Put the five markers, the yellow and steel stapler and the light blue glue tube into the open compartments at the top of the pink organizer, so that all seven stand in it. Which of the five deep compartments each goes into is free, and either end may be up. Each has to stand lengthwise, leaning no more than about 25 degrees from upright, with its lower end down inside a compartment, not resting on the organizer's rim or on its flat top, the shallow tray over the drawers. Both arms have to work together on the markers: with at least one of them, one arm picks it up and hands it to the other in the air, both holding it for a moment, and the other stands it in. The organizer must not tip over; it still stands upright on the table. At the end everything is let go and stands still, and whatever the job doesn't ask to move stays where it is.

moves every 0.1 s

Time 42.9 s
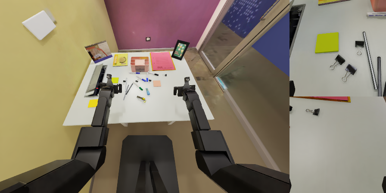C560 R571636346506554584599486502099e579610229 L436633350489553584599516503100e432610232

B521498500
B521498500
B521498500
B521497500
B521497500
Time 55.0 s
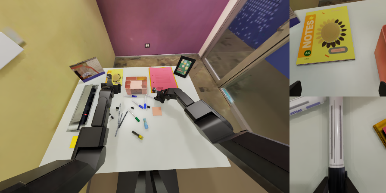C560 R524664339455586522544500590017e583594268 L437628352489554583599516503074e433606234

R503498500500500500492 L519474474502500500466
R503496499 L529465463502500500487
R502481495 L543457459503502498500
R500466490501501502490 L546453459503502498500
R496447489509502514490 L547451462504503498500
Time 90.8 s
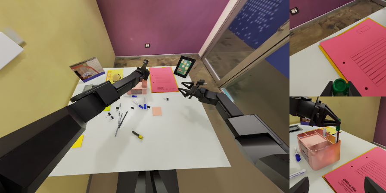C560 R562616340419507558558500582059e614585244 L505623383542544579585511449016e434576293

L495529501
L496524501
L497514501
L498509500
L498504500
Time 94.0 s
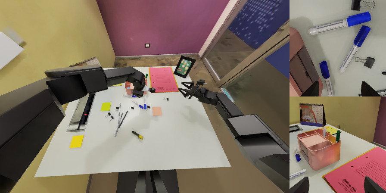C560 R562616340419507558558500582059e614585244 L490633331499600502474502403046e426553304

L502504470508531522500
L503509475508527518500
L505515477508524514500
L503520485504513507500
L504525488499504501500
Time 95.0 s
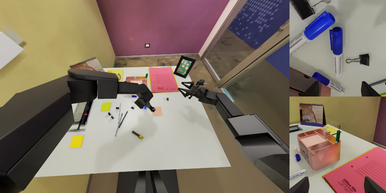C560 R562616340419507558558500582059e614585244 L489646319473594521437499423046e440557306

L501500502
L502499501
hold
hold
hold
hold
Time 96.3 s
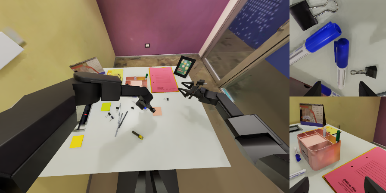C560 R562616340419507558558500582059e614585244 L490654319474594522438500422041e443560305

L497521496
L498512500
L498507499
L499504498
L499503498
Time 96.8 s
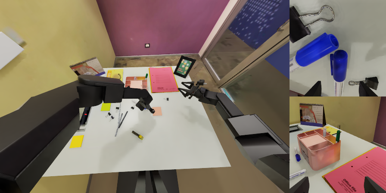C560 R562616340419507558558500582059e614585244 L490658320472594521439500421041e445563304

L500502497
L499502497
L499502497
L499502497
L499501498
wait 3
L500503500
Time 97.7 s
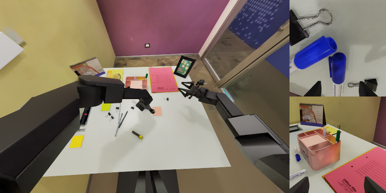C560 R562616340419507558558500582059e614585244 L490658319473594521439499421041e445563304

L500506499
L499508500
L501508499
L502507500
L502507500
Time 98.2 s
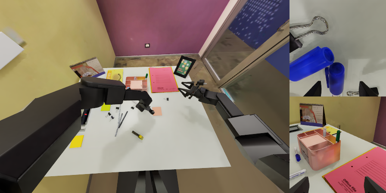C560 R562616340419507558558500582059e614585244 L489662319473594520439499421041e446565303

L501507501
L501508501
L501505501
L501502500
hold
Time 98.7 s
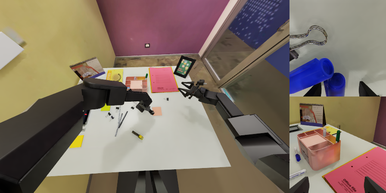C560 R562616340419507558558500582059e614585244 L489664319472594520439499421041e448566303

hold
hold
L501499500500500499485
L501499500500500499485
L500499500500501500488
hold
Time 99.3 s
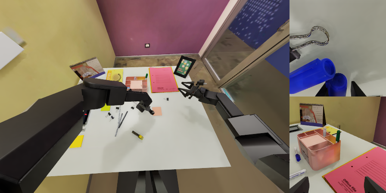C560 R562616340419507558558500582059e614585244 L489664319473594521439500421023e448566303

L500499500500500500494
hold
L500499500500500500494
L500499500500500500495
L500499500500500500492
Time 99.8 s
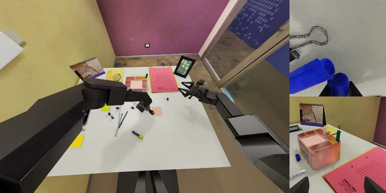C560 R562616340419507558558500582059e614585244 L489664319473594521439499421018e448566303

L500499500500500500492
L500496501500500500492
L501492501
L501475502499499498490
L502459507499497497490
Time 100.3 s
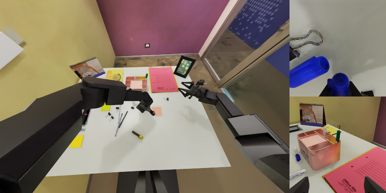C560 R562616340419507558558500582059e614585244 L491660317473594518439498421017e446564303

L501442522496489491490
L502436528492482486490
L502438539493476482490
L502445539492473479490
L501452541493471477490e466488494
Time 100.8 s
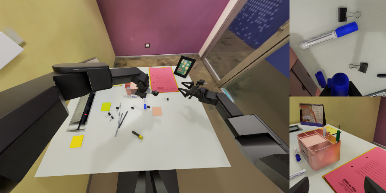C560 R562616340419507558558500582059e614585244 L495631328500600495469496405017e431551307

L499456546495470477490e468493491
L499460547496468475490
L498464547499469476490
L498466547501470476490
L498472544502470476490
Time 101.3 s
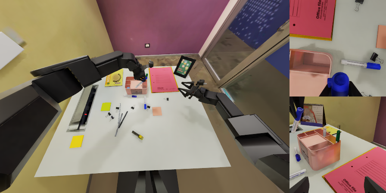C560 R562616340419507558558500582059e614585244 L500611351547588505520495402017e419551302

L499479540504469476490
L499481537507470476490
L500485530510471477490
L502487527512472478490e497540474
L503500519512476481490e506543475
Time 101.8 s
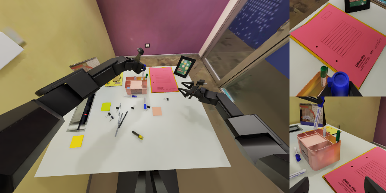C560 R562616340419507558558500582059e614585244 L499603371563559551567493426017e415563293

L505511517512478482490
L511519506506490490490
L508526499499498497490
L496521505
L495518504
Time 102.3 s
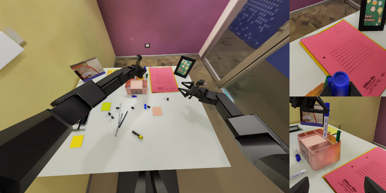C560 R562616340419507558558500582059e614585244 L501610374561546564576489435017e419573288

L500512501
L503509499
L503507498
L501505499
L502505499
L502504499
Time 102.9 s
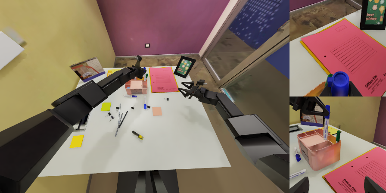C560 R562616340419507558558500582059e614585244 L501613374561546565576489436017e419574288

L502505499
L501503499
L500502499
hold
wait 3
L500504500
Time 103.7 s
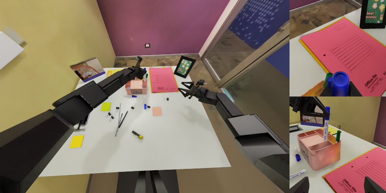C560 R562616340419507558558500582059e614585244 L501614374561546564576489436017e420574288

L500508500
L499519499
L499527498499500501490
L498534499
L498534500
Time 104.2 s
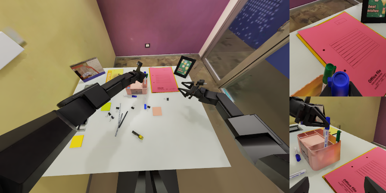C560 R562616340419507558558500582059e614585244 L501624373561546564575490435017e423576288

L498534501
L498534500
L497529500
L496523500
L497513501
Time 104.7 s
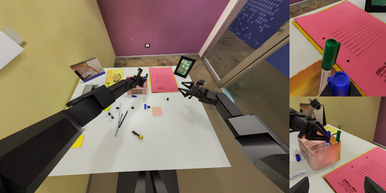C560 R562616340419507558558500582059e614585244 L501637373561547564576489436017e429578289

L498507501
hold
hold
hold
hold
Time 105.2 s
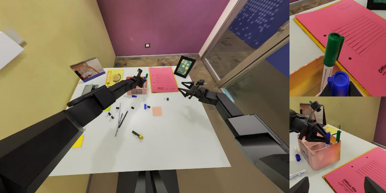C560 R562616340419507558558500582059e614585244 L501638373560547564576490436017e430578289

L501499501500500500530
L500499501500500500530
L500499501500500500522
hold
hold
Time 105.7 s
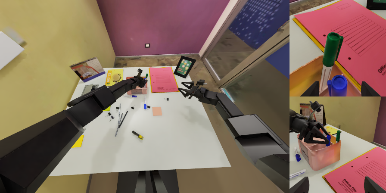C560 R562616340419507558558500582059e614585244 L501638373561547564576489436046e429578289

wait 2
L498496498
L496492495
L491480488500502500487
L483474482499504501487
L482480478495517506494
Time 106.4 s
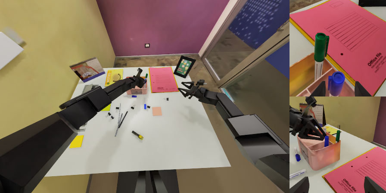C560 R562616340419507558558500582059e614585244 L500634366565552556570489429032e423576288

L491486476492529511500
L492487485494532516500
L489490490495531518500
L486499487497530520500
L490503484498531520500
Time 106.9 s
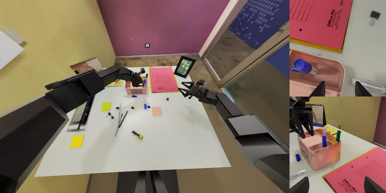C560 R562616340419507558558500582059e614585244 L497630354566574511525492403032e421561298

L501501479499533519500
L504499480502533519500e530479521
L502498478505533518500e524484515
L504498477506532516500
L504498474509534516500
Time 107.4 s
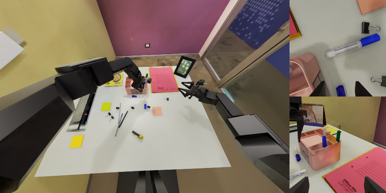C560 R562616340419507558558500582059e614585244 L495633341531593482467493406032e434551308

L510495473511536514500
L512496470511537512500
L512497470513537511500
L511497471515537509500
L510498471516538508500
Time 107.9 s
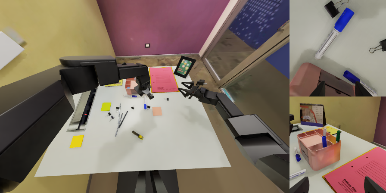C560 R562616340419507558558500582059e614585244 L495634330495600502415497448032e441546311

L510499471516537506500e509485506
L510499472516538503500e509485506
L506503476517536502500
L506510472513531500500
L500520478506518500500
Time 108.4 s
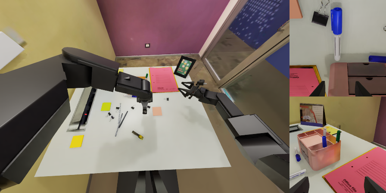C560 R562616340419507558558500582059e614585244 L499637322501594535400500502032e445543312

L498526485499505500500
L499522495
L498517498e499517494
L500508500e496514495
L501506496
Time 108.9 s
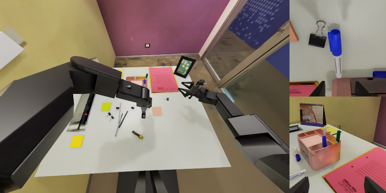C560 R562616340419507558558500582059e614585244 L499646319501594534400499506032e446549310

hold
L499499503
L499499502
L499499502
hold
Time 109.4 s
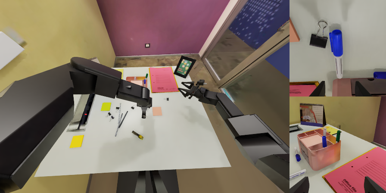C560 R562616340419507558558500582059e614585244 L499646319502594534400500505032e446550310

hold
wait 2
L498506499
L498511498500498501500
L498521495500496501500
L501528493499495500500
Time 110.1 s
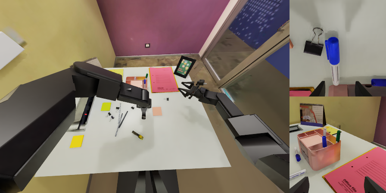C560 R562616340419507558558500582059e614585244 L497651318500594534400499501032e446554309

L502526495499497500500
L505518499e507517492
L506509500e505511495
L505506497
L505502498
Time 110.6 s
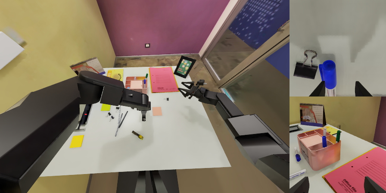C560 R562616340419507558558500582059e614585244 L497659318499594534400499499032e447560306

L506499500
L507499499
L507499499
L507499498
L507499498
L506499498
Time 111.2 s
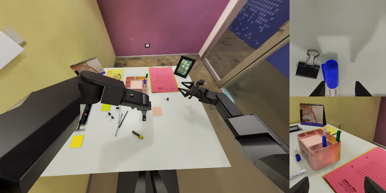C560 R562616340419507558558500582059e614585244 L498659318499594534400499499032e447560306

L503499499
hold
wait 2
L501502500
L502505500
L501508500
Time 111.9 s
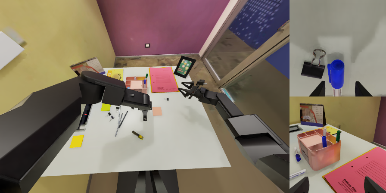C560 R562616340419507558558500582059e614585244 L499659318500594534400500499032e448561306

L499510499
L498510498
L498510499
L499507499e499509495
L498504499e498508495
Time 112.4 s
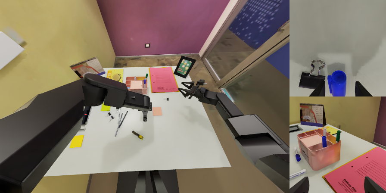C560 R562616340419507558558500582059e614585244 L500663318500594535400500501032e450563304

L498503497
L496501501
L496500502
L496500502
L497500502
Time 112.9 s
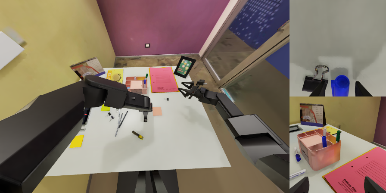C560 R562616340419507558558500582059e614585244 L500663317500594534400500500032e449564304

L498500501
L498500501
L498500501
L498500501
L498500501
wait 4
L498500500500499500494
L497500500500499500494
L497501499500500500492
L497501498
L498502498
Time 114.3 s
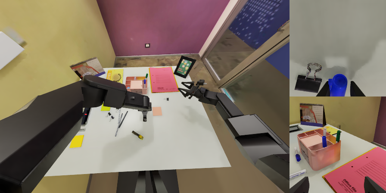C560 R562616340419507558558500582059e614585244 L499663318499594534400500499022e448564304

L499504497
L500504497
L500504497
L500503497499500501492
L501502497499500501492
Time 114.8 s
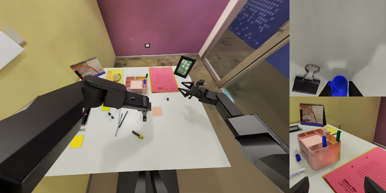C560 R562616340419507558558500582059e614585244 L498664318499594535400500499018e448565304

L502501497500501500491e499505497
L503501497500501500492e498506496
L505496493499500499492
L505490493
L505473492496497499490
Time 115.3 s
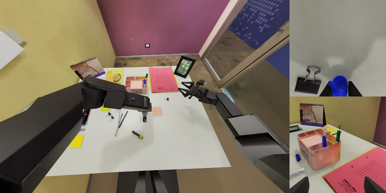C560 R562616340419507558558500582059e614585244 L498662316497595532400498498017e447565303

L505458493494493498490
L506447506489483494490
L506442515483473492490
L505446526483468490490
L503454529483466488490
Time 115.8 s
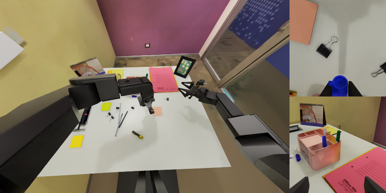C560 R562616340419507558558500582059e614585244 L502638315501600501409501460017e437562303

L496462531484465487490e475492498
L493467528483465485490e473485500
L483466540488467487490
L489463542489465482490
L490467537492467481490
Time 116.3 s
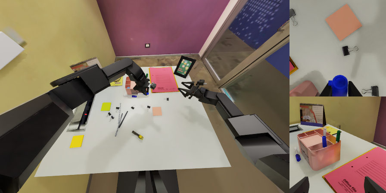C560 R562616340419507558558500582059e614585244 L503619327540590482450505413017e424560300

L492469535493467480490e466497485
L493471531495468477490e466507478
L491476528499470478490
L497476522502470475490
L500476521505471476490
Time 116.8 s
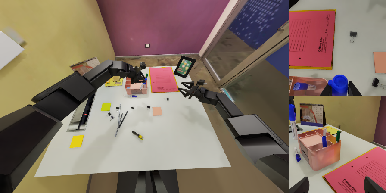C560 R562616340419507558558500582059e614585244 L501607345576563515514506401017e410567287

L500477518509472476490
L500479518512471477490
L500489514514473480490
L503496513515475482490
L511508503508488488490
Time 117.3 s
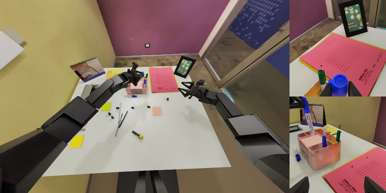C560 R562616340419507558558500582059e614585244 L498604355572529563564510423017e410584269

L513517496503499495490
L503516503
L500516502
L505507500
L507504498
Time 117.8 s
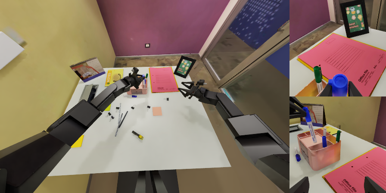C560 R562616340419507558558500582059e614585244 L498610356571526565565510425017e413587267

L507501498
L507500498
L507500498
L507499498
L505499498
